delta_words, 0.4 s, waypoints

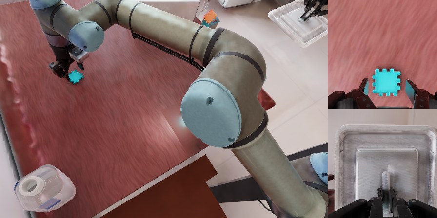R 625 404 659, 1 100 2, 59 1 -81, 13. L -233 654 467, 0 100 0, -54 0 -84, 65. Camera 686, 16 88 46, 98 -17 0

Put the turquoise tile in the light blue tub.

R close 13 L left 1 down 25 away 1 tipaway 0 open 1
